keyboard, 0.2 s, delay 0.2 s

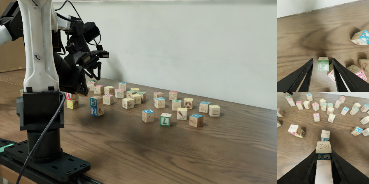R -170 248 946, 38 69 61, 87 -4 -50, 30. L -184 293 1371, 32 91 27, 65 0 -76, 47. Camera 341, 0 25 97, 100 -1 0

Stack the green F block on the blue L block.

R> a30 f4 w21 i8 q1 l3 x11 L> f2 s1 x1
